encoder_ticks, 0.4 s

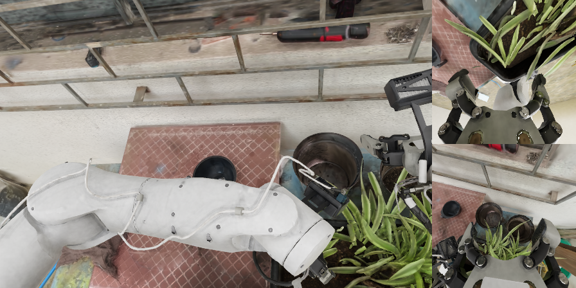R joints -85 -36 110 -126 -29 4 68, 457 -340 355, 79 22 -57, 28 -96 2, 120. L joints 6 -107 -1 -78 14 55 -85, 268 -177 206, 5 -4 -100, -62 -79 0, 120. Camera 151 -202 872, 45 29 -85, 14 -96 -25
1082,1635,3297,612,1714,2091,2817,120,2119,834,2040,1165,2211,2672,1077,120

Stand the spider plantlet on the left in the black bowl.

1082,1635,3297,612,1714,2091,2817,120,2136,835,2050,1173,2215,2664,1095,85
